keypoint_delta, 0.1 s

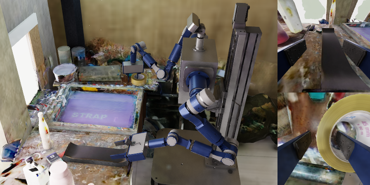R -46 1225 1967, -3 97 26, 99 0 12, 56. L -120 1131 1125, -92 36 15, 15 -1 99, 86. Camera 1367, 0 56 83, 100 0 0

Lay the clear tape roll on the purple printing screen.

R500500500504500501495501499 L499498499500500500500500500
